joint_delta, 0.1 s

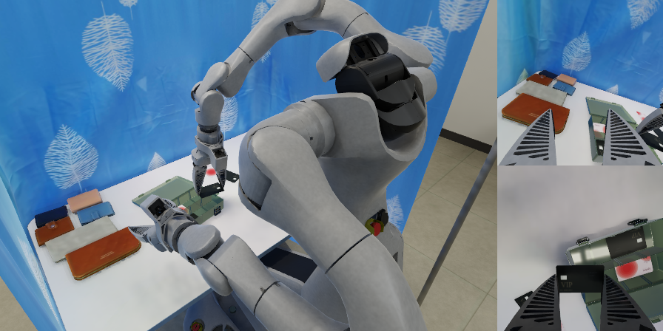R joints 48 -2 -134 -98 22 0 48, 442 46 71, 11 -1 -99, 19 98 1, 79. L joints 143 2 -23 -162 -41 24 3, 350 298 159, 92 0 -40, 13 -95 29, 94. Camera -309 504 756, 63 -53 -56, -64 -77 0

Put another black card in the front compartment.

R470581539574475553525497 L500500500500500500500501
